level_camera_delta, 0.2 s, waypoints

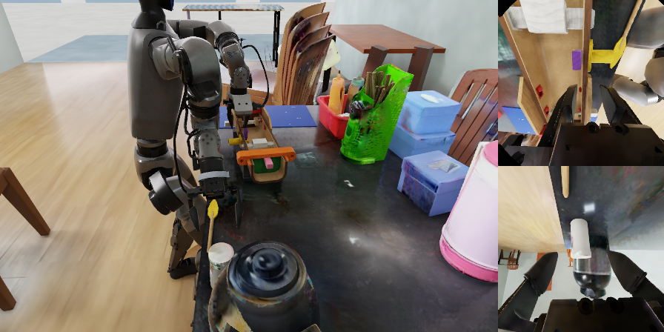R -59 428 453, 13 71 -69, 99 -2 17, 74. L -32 405 871, -2 100 1, -98 -2 -19, 34. Camera 519, 0 54 84, 100 0 0

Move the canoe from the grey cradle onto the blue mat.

R500500500500500500501 L505507500500499497501
